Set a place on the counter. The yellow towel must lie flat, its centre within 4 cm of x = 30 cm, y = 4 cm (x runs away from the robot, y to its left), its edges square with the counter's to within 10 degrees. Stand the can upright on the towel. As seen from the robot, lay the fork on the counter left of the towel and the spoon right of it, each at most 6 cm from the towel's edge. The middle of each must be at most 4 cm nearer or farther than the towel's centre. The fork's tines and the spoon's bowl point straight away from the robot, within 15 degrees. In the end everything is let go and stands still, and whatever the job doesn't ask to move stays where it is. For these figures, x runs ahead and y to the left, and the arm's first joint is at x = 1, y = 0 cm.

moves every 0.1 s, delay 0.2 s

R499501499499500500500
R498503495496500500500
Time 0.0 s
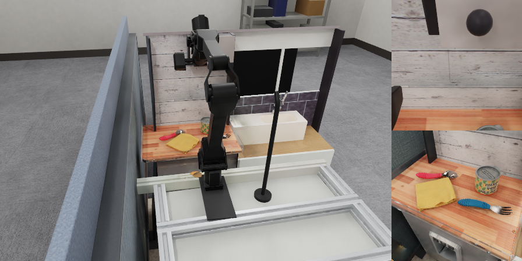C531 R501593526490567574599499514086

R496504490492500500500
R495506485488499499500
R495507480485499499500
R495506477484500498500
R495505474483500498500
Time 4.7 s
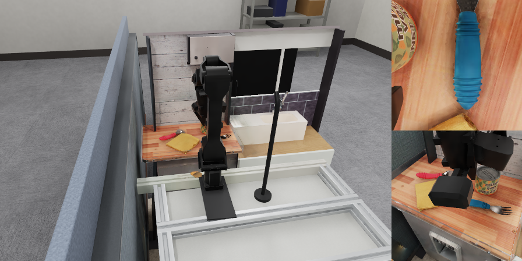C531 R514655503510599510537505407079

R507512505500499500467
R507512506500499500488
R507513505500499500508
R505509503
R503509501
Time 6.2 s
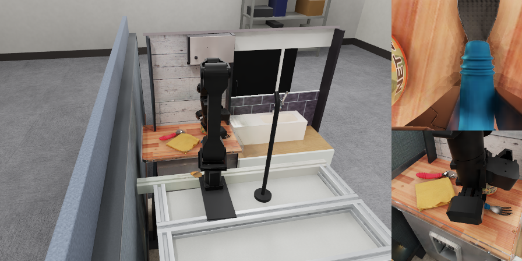C531 R518665506510599511538506408016

R500487500
R500474499
R508471501500492500490
R516475501500484499490
R512486502500488499490
R504495501500496500490
hold
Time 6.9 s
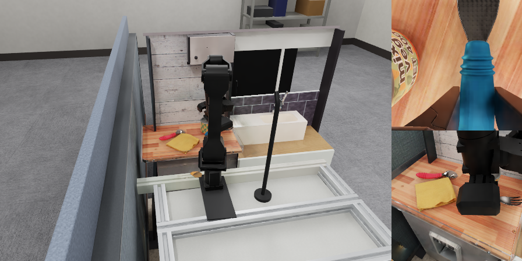C531 R522655507508599511552506415016

hold
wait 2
R500500500500499500490
R500501500500497500490
R502502500499493500490
R503503500498490500490
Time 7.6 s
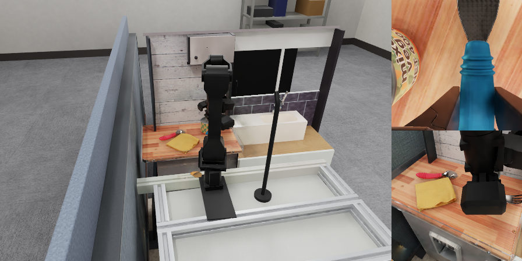C531 R522655507507599511553505415016

R504504501498487500490
R504504501498484500490
R505505501498482500490
R506505501498480500490
R506506501499479500490
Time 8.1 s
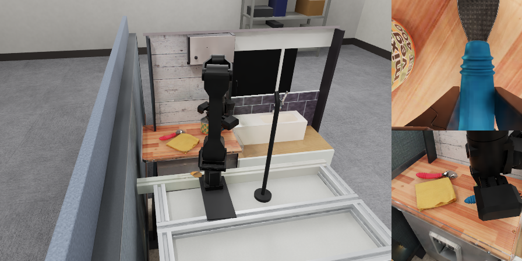C531 R525658507504600509573503431016

R507505501499478500490
R507506501499477500490
R507506501500477501490
R507506501501477501490
R507505501501477500490
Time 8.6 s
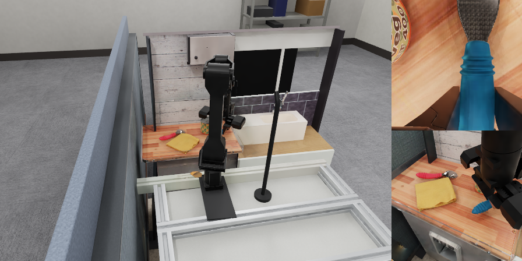C531 R528660508499600508592504461016

R507505501501478500490
R507505501501479500490
R507505500502481500490
R506504501502483500490
R504504500502486500490
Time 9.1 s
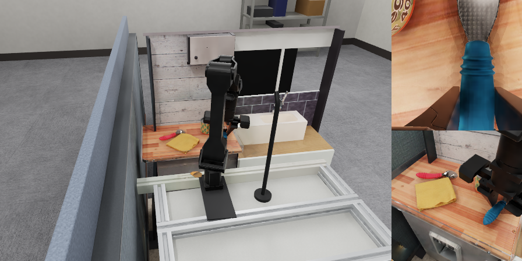C531 R531663509494599509600507496016

R503502501502488501490
R503502500501491501490
R502501500501495500490
hold
hold
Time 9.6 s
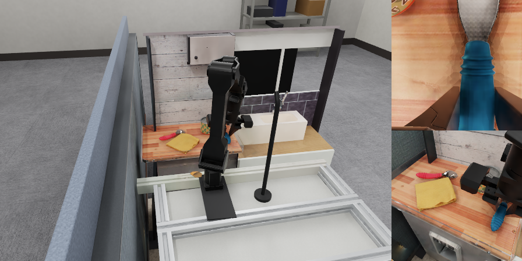C531 R532664510490599511599508515016

hold
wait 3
R500503500
R500507500
R500506500500500500520
R500502500500500500520
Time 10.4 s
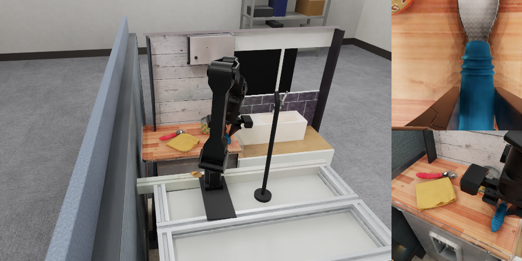C531 R532665510490599511598508515016

R500500500500500500518
hold
hold
hold
hold
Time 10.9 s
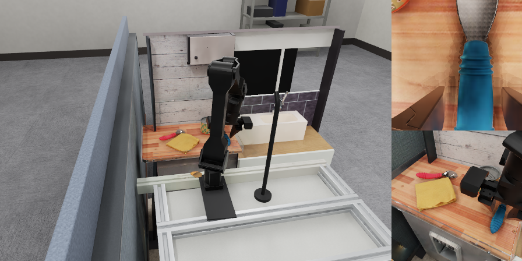C531 R532666510490599511598508515034

hold
R502488498
R503477495
R494473495501492499528
R484477495501484498528
R487487498501487498515
R496496499500495500500
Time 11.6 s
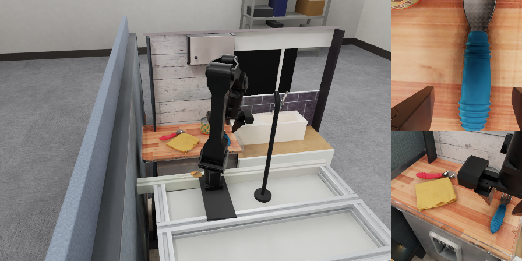C531 R530657508490599511597507525065

hold
hold
hold
hold
hold
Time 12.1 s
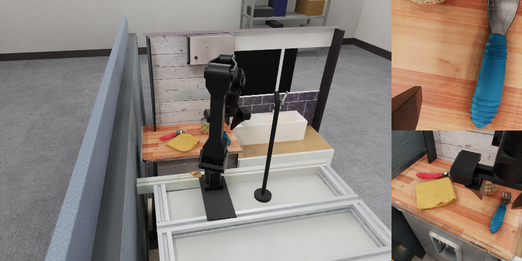C531 R529656508490599510595507530062

hold
R495500501500499499500
R482499501500494499500
R465499500500487498500
R452499498501482498500
R444500493501479498500
R442500489501477498500
R445500484501477497500
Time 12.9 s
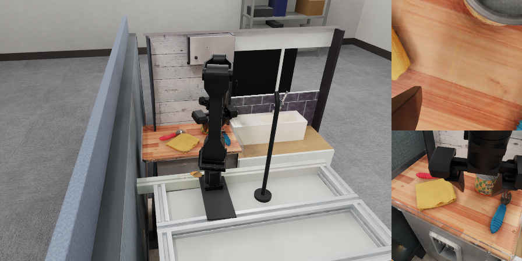C531 R511655507490599509586504551062

R452500482502480497500
R464500484502485498500
R478500489501491499500
R492500496500496500500
hold
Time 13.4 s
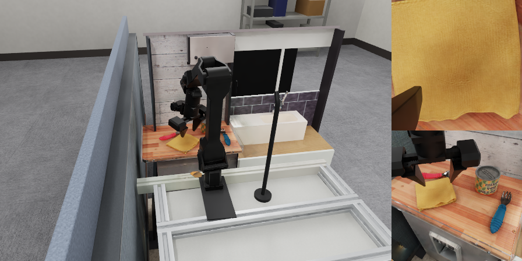C531 R490655500491599508566499575062

hold
hold
hold
R498504501
R497508501
R497509502
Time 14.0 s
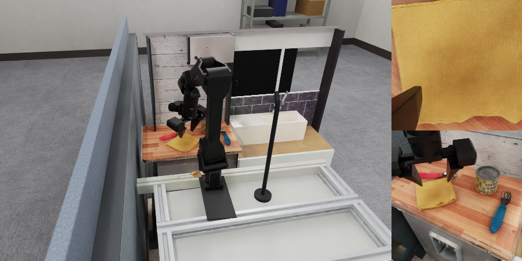C531 R489655500491599508566500575062

R498509501
R498508501
R498507501
R498506501
R498506501
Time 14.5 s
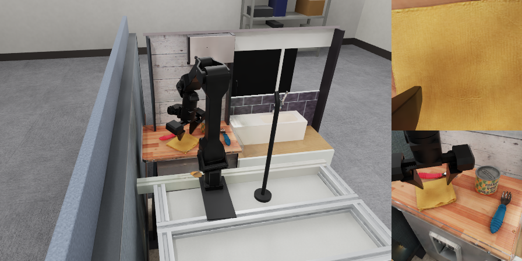C531 R488659500491599508566500576062

R499506500
R499505500
R499505500
R499505500
R499505501
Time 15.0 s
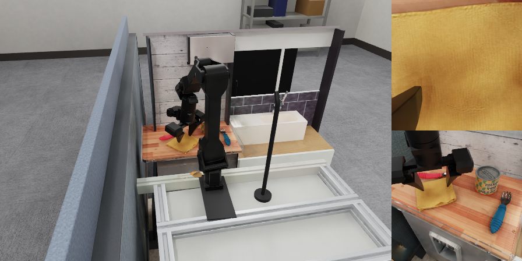C531 R487662501491599508566500576062

R498504501
R499505500
R499505500
R499505501
R499504501
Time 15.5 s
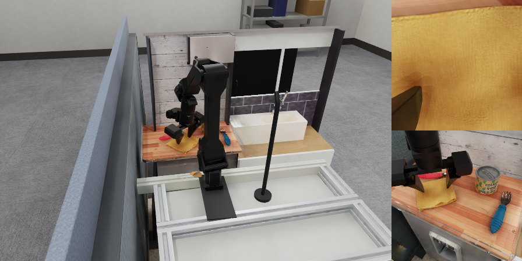C531 R487664501491599508566500576062

R499503501
R500502500
hold
hold
hold
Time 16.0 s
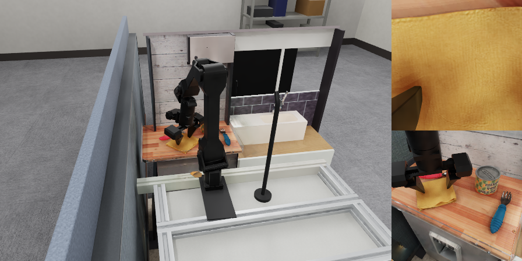C531 R486665501491599509566499575062

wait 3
R503500501500508500500
R506500502500516500500
R508501501500520500500
R508501501500520500500
R508501501500520500500
R509500501500520500500
R509501501499520501500
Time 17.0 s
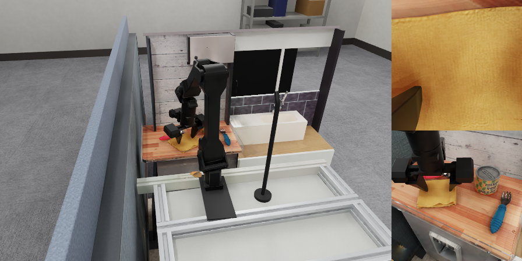C531 R490665502495599512587499549062

R509501501499520501500
R508500502500520500500
R508500501500520500500
R508501501499520500500
R509501501499520500500
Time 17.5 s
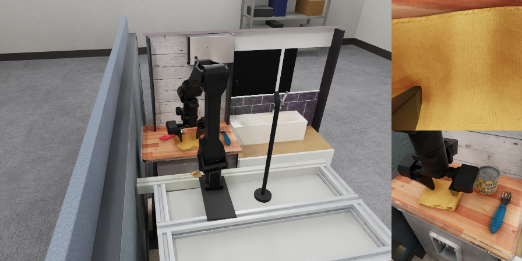C531 R494665503499599513598499520062

R506490500500512500500
R502478500500504500500
R500473501508496501524
R500475500515493501524
R499486501511495501512
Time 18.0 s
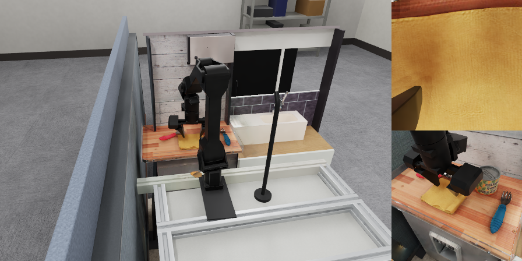C531 R497659503501599515600499503074

R500495500504498500500
hold
hold
hold
hold
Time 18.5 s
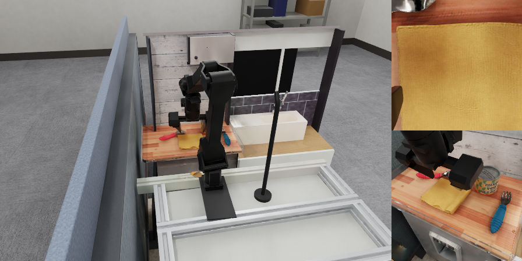C531 R497655504499597525600499508086

hold
R504498506501500501500
R515493520504498502500
R530487535509496502500
R541482542513495501500
R543482538513495499500
R533487524509496498500
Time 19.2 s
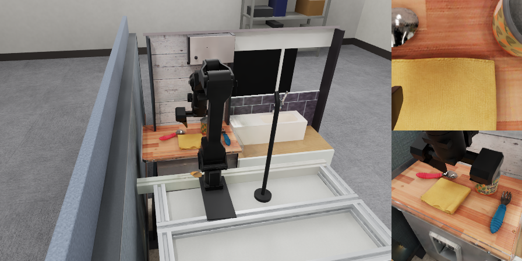C531 R506651516495594535599501511086

R515494510504498499500
R503499502
hold
hold
hold
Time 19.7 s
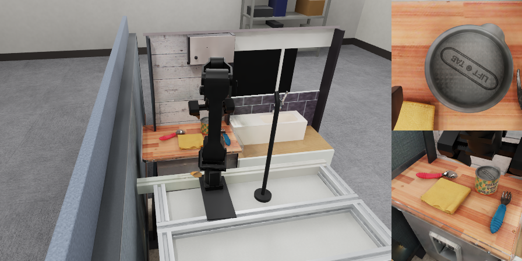C531 R514648522494590542599500515086

hold
R499506501
R499512503
R499510502
R499509504
R499511506
R499514507
R499513507
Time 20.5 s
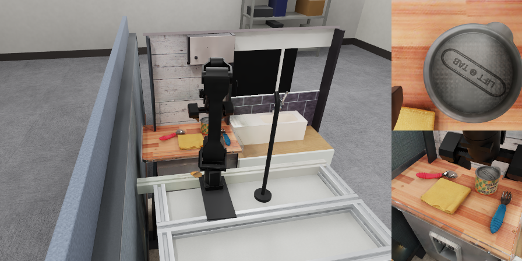C531 R514653524494590542599500515086

R500513507
R499513507
R499513507
R500508504
R500504502
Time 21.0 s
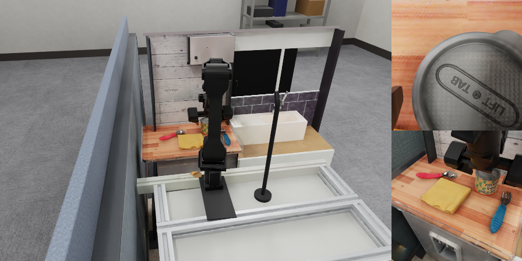C531 R513660528493590542599500515086

R500503502
R500502501500500500460
R500501501500500500460
R500500500500500500475
R500500500500500500487
